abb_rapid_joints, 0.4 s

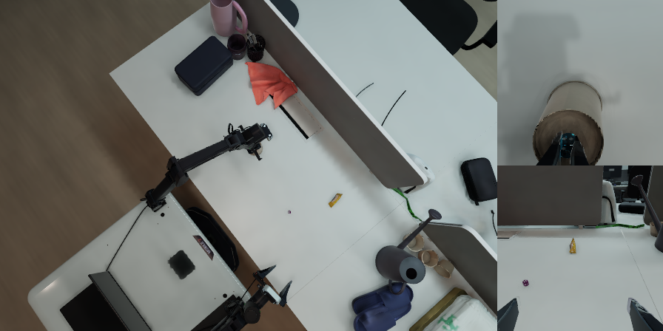R joints 1 1 1 0 -5 2, 246 -288 156, 100 9 -4, 9 -100 -4, 88. L joints -11 128 125 -64 -1 0, 519 209 106, 34 -7 -94, -18 -98 0, 11. Camera 313 4 1383, 9 11 -99, 77 -64 0
T_ROB_R: MoveAbsJ [0.8,0.6,1.1,-0.2,-4.6,2.5], vmax, fine, tool0;
T_ROB_R: g_MoveTo 87.8;
T_ROB_L: MoveAbsJ [-10.6,128.1,124.8,-63.6,-0.7,0.3], vmax, fine, tool0;
T_ROB_L: g_MoveTo 10.5;

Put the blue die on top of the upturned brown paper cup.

T_ROB_L: MoveAbsJ [-10.6,127.9,124.7,-63.5,-0.7,0.3], vmax, fine, tool0;
T_ROB_L: g_MoveTo 24.6;
